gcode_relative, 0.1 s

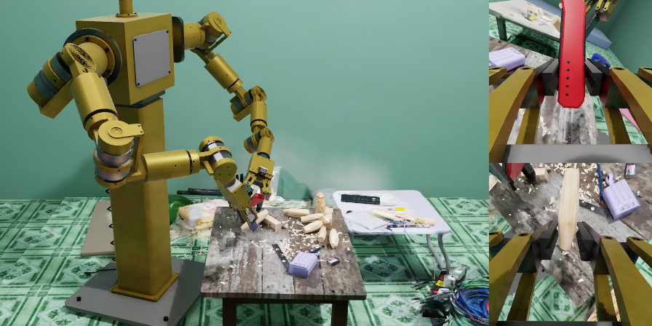R 430 -178 456, 7 57 -82, 85 -46 -25, 26. L 396 -41 453, 17 -93 -34, -88 -30 38, 30. Camera 930 -1618 1207, -32 88 -34, 94 34 0

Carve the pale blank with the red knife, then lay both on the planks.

T1 G91 G1 X2.0 Y-8.6 Z-31.1 A-5.4 B1.2 C-0.1 S0.0
T2 G91 G1 X0.0 Y0.0 Z0.0 A0.0 B0.0 C0.0 S0.0
